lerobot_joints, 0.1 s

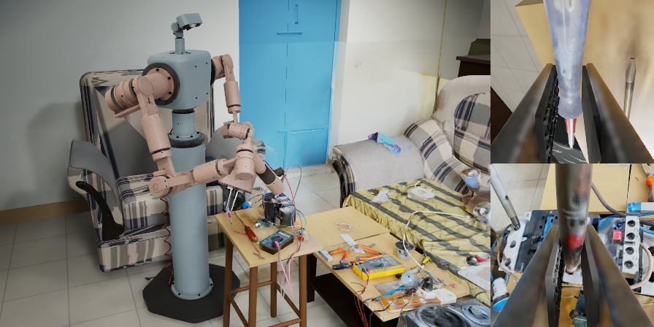R joints -66 75 95 -90 60 102 -35, 492 -185 323, 16 71 -68, 76 -53 -38, 10. L joints -108 -112 162 -76 -25 71 160, 276 -164 199, -10 -55 -83, 80 45 -40, 13. Camera 903 -1678 991, -32 88 -34, 94 34 0
{"right_j1.pos": -65.7, "right_j2.pos": 75.5, "right_j3.pos": 95.0, "right_j4.pos": -89.5, "right_j5.pos": 60.4, "right_j6.pos": 101.8, "right_j7.pos": -35.5, "right_grip.pos": 12, "left_j1.pos": -108.1, "left_j2.pos": -112.3, "left_j3.pos": 162.3, "left_j4.pos": -75.5, "left_j5.pos": -25.3, "left_j6.pos": 70.6, "left_j7.pos": 160.4, "left_grip.pos": 16}

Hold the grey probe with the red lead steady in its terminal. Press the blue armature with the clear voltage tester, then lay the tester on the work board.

{"right_j1.pos": -65.7, "right_j2.pos": 75.5, "right_j3.pos": 95.0, "right_j4.pos": -89.5, "right_j5.pos": 60.4, "right_j6.pos": 101.8, "right_j7.pos": -35.5, "right_grip.pos": 0, "left_j1.pos": -108.1, "left_j2.pos": -112.6, "left_j3.pos": 162.3, "left_j4.pos": -75.4, "left_j5.pos": -25.1, "left_j6.pos": 70.8, "left_j7.pos": 160.4, "left_grip.pos": 0}
